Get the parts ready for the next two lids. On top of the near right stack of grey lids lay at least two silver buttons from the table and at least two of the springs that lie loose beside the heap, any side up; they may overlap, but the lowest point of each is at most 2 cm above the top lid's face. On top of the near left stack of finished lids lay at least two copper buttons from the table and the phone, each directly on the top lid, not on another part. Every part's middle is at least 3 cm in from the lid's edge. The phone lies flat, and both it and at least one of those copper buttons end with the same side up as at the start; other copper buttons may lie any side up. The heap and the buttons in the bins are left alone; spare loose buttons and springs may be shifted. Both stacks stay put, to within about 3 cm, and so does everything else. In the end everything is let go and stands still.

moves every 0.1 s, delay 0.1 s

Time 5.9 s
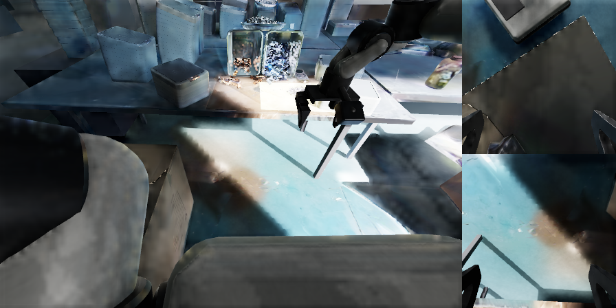C547 R559575344500600500400500500089e605510278 L399556281529594480443500418089e431487239

R498493502 L494488494498499498500
R499498501 L500495497498501497500
R497498499 L500498497
R497500499 L499500496
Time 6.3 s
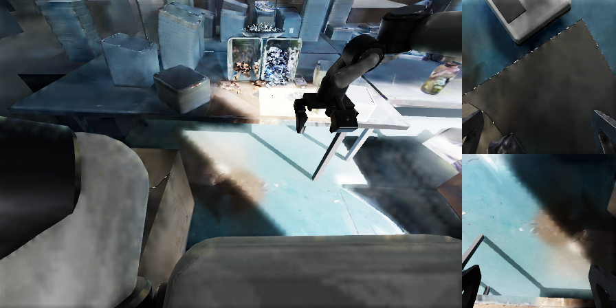C547 R557579345500600500400500501089e603511280 L396558282531593480443501418089e426489241

R497501500 L499501497
R498502500 L499502496
L499501497
L499500498
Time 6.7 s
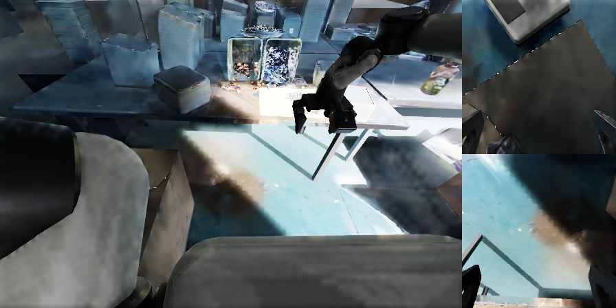C547 R556580345500600500400500501089e603511280 L395559281531593479443501418089e426489241

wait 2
B505500500
B510500500
B515500500
B518500500
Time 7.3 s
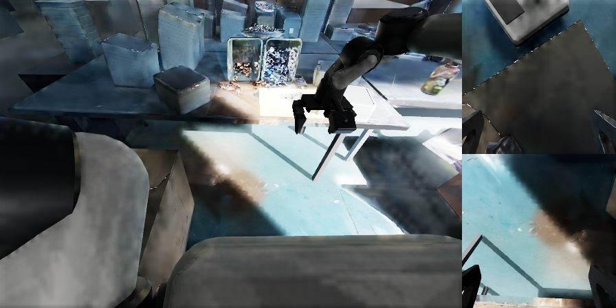C547 R556580346500600500400500501089e603511282 L395559282531593479443500418089e426489242

B519501500
B519501500
B519501500
B519501500
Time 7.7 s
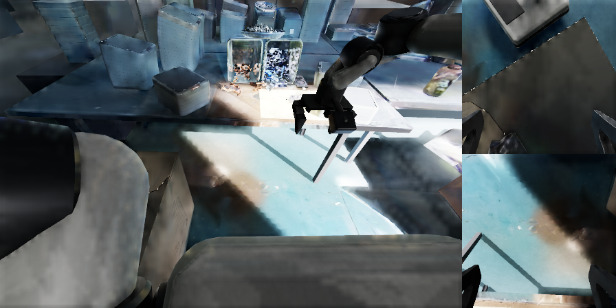C547 R558585348500600500400500501089e604516283 L396564285531593479443500418089e427494244

B519501500
B519501500
B519501500
B519501500
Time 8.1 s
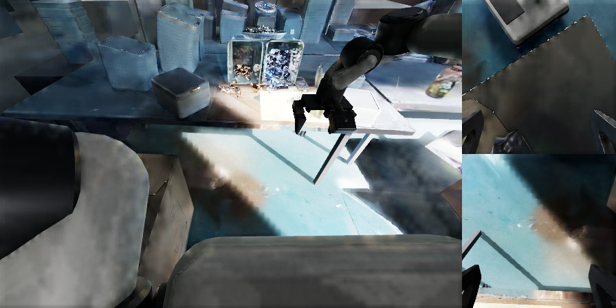C547 R556582346500600500400500501089e603513282 L395561282531593479443500418089e426491242

B519501500
B519501500
B519501500
B519501500
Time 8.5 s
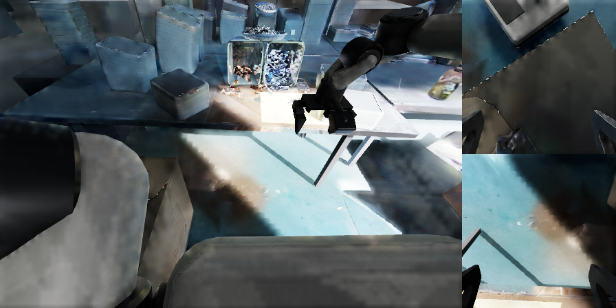C547 R556582346500600500400500502089e602513281 L395561284531593479442500418089e425491243

B519501500
B519501500
B519501500
B519501500
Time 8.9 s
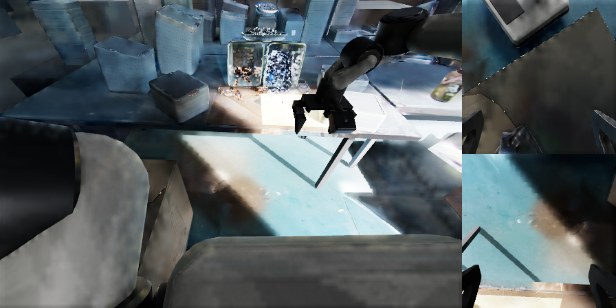C546 R557579345500600500400500500089e604510281 L397559281531593479443500417089e427489241

B519501500
B519501500
B519501500
B519501500
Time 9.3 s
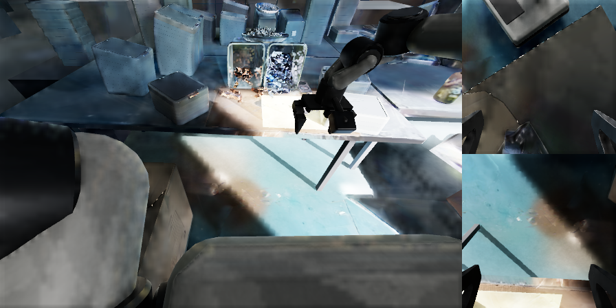C547 R556583346500600500400500500089e603514281 L395562281531593479443500418089e426492241

B519501500
B520501500
B520501500
B519501500
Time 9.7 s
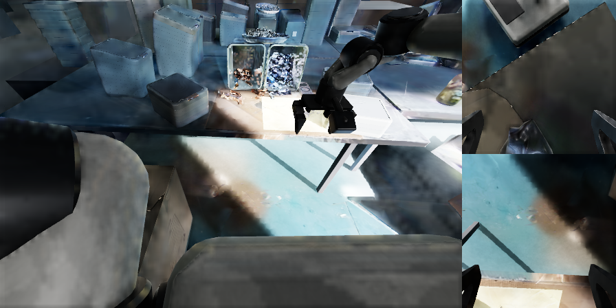C547 R558581348500600500400500501089e605512283 L397561284531593479443500418089e427491243

B519501500
B519501500
B519501500
B519501500
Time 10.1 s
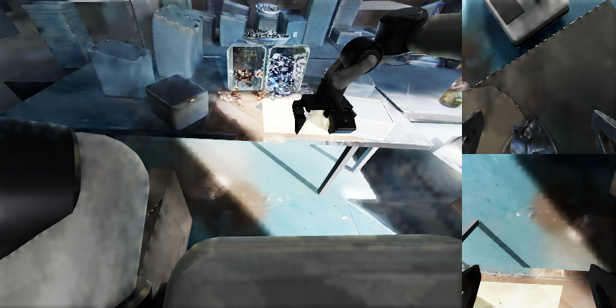C546 R556581345500600500400500500089e603512281 L396560280531593480444500417089e426490240

B519501500
B519501500
B519501500
B519501500
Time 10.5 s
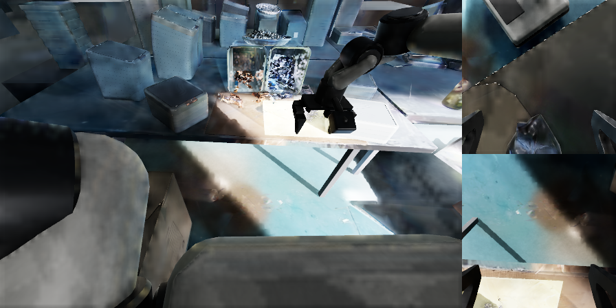C547 R556580349500600500400500500089e603511284 L395560284531593479444500417089e426490244

B519501500
B519501500
B519501500
B519501500
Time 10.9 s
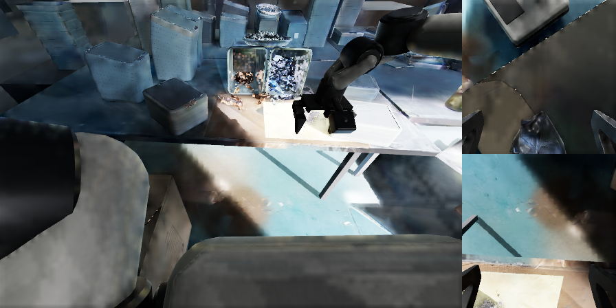C547 R558581346500600500400500501089e605512281 L397560282531593479443500418089e427490241

B519501500
B519501500
B519501500
B519501500
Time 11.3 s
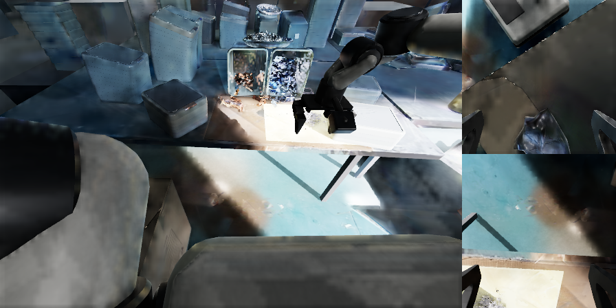C547 R557582346500600500400500501089e604514282 L396562282531593479443500418089e427492242

B519501500
B520501500
B520501500
B520501500
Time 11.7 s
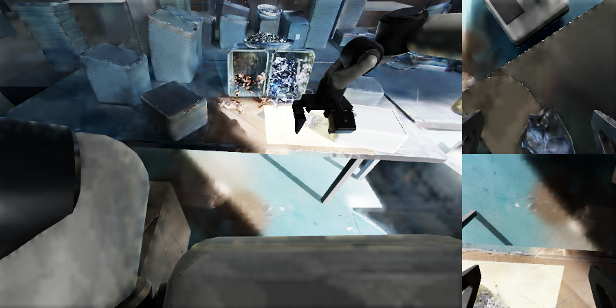C547 R557581346500600500400500501089e603512281 L396561282531593479443500418089e426491241

B519502500
B519502500
B519501500
B519501500
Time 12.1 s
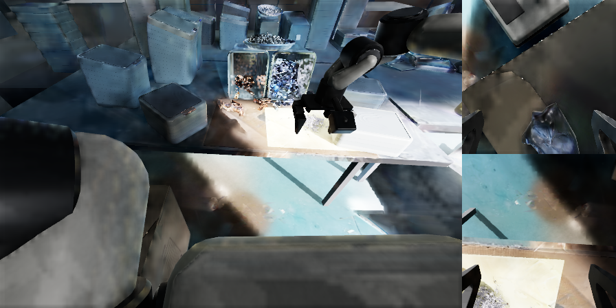C547 R560583347500600500400500500089e607514283 L400563282531593479444500417089e431493242

B519501500
B519501500
B519501500
B519501500
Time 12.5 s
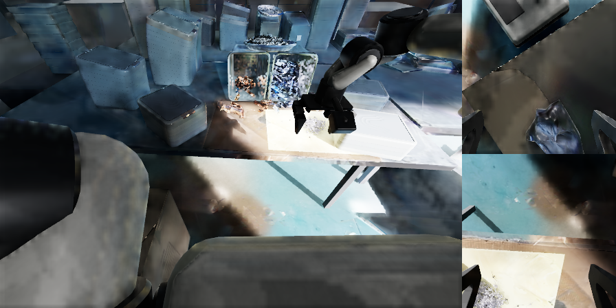C548 R558582345500600500400500501089e605513280 L397561280531593479443500418089e427491240

B519501500
B519501500
B519501500
B519501500
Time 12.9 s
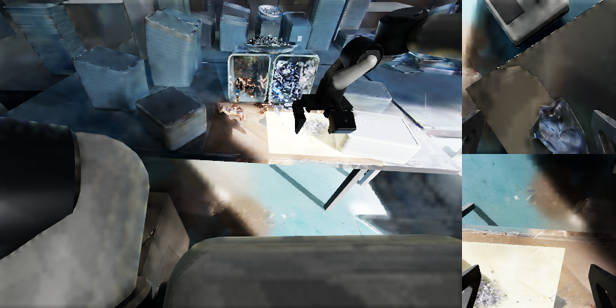C548 R558580343500600500400500501089e605511278 L397559279531593479443500418089e427489238

B519501500
B519501500
B519501500
B519501500
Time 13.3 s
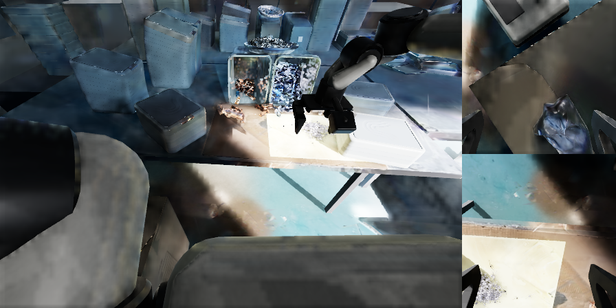C547 R554584346500600500400500500089e601515281 L393563281531593479444500417089e423493241

B519501500
B519501500
B519501500
B519501500
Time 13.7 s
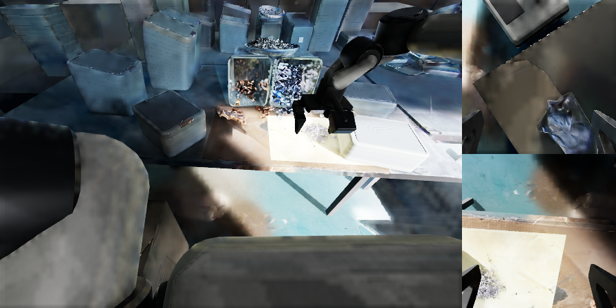C546 R556580348500600500400500501089e602511283 L395559283531593479443500418089e425489243

B519501500
B519501500
B520501500
B520501500
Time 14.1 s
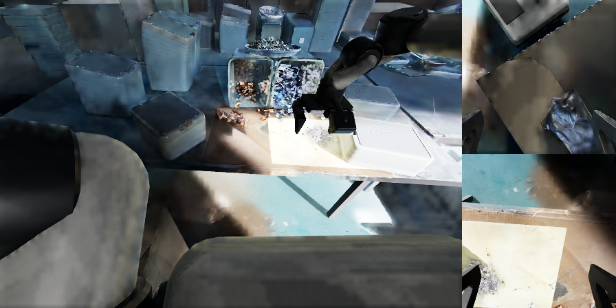C547 R557580345500600500400500499089e604511281 L397560279531593480444500417089e427489239

B520501500
B519501500
B519501500
B519501500
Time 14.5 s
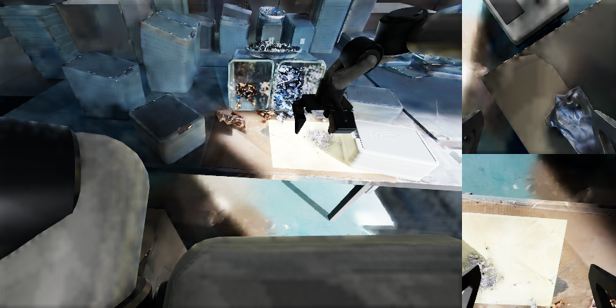C547 R556582348500600500400500500089e603513283 L395561283531593479443500418089e425491243

B519501500
B519501500
B519501500
B519501500
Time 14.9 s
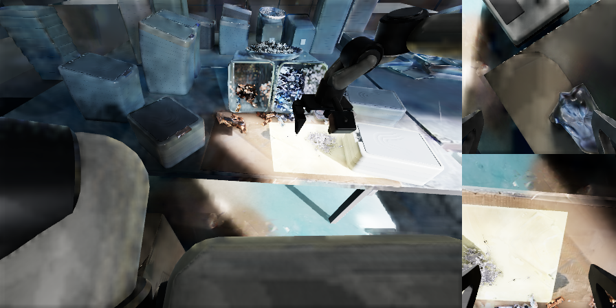C547 R557580347500600500400500501089e604511282 L396559283531593479443500418089e426489242

B519501500
B519501500
B519502500
B519502500
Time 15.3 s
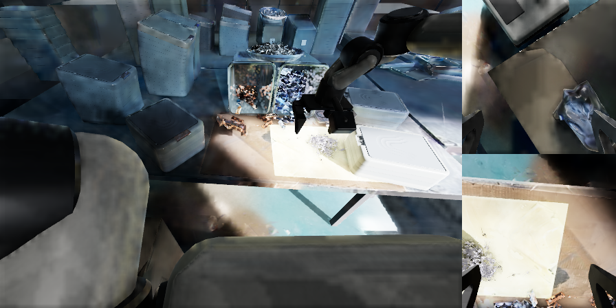C547 R559580347500600500400500502089e605512282 L397560285531593479442500418089e427490244

B519501500
B519501500
B519501500
B519501500
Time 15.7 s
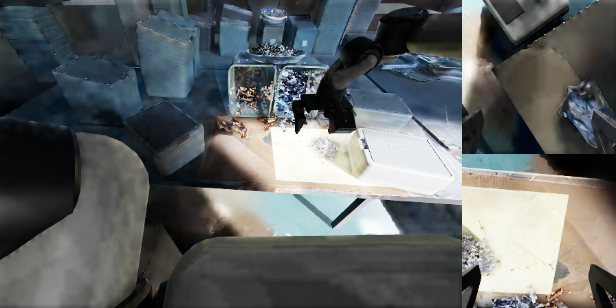C546 R556579347500600500400500500089e603511282 L395559281531593479444500417089e426489241

B519501500
B519501500
B519501500
B519501500
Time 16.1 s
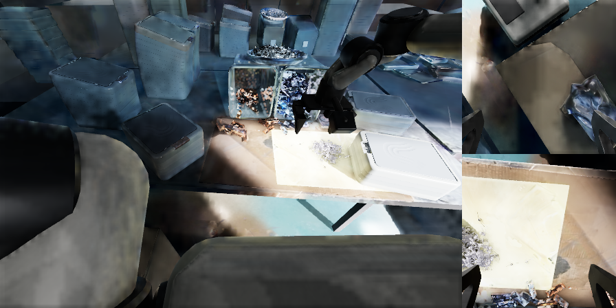C547 R558583351500600500400500501089e604514286 L397563287531593479443500418089e427493247

B519501500
B519501500
B519501500
B519501500
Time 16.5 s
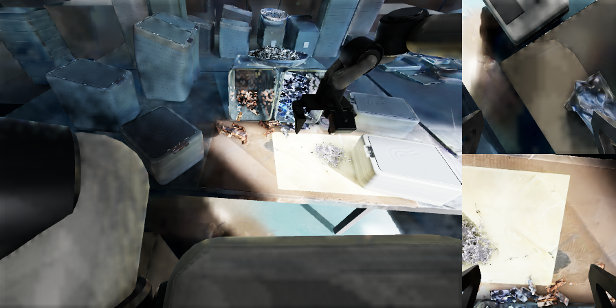C547 R556581345500600500400500500089e603512281 L396560280531593479444500417089e426490240

B519501500
B519501500
B519501500
B519501500
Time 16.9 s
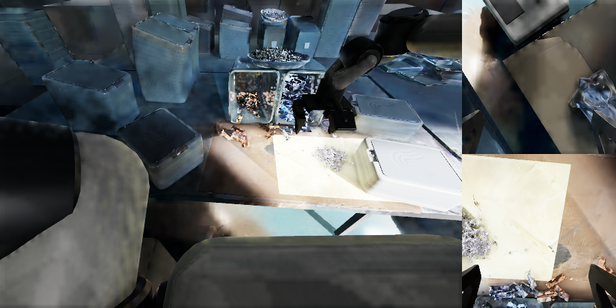C547 R554579349500600500400500500089e601510284 L393559284531593479444500417089e424488244

B519501500
B519501500
B520501500
B520501500
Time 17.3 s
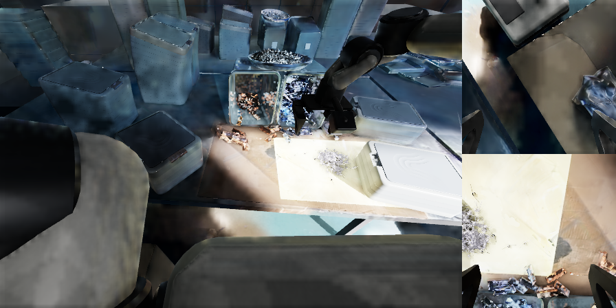C547 R556579345500600500400500501089e603510280 L395558281531593479443500418089e426488240

B520501500
B519501500
B519501500
B519501500
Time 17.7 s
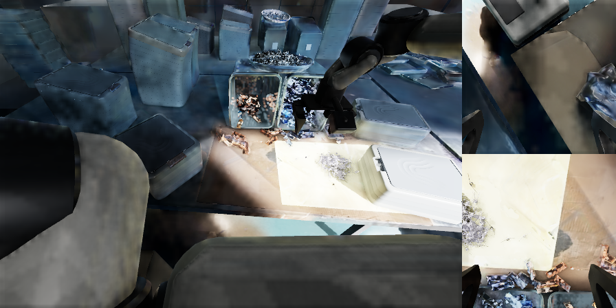C547 R558580346500600500400500501089e604511281 L396560282531593479443500418089e427489241

B519501500
B519501500
B519501500
B519502500
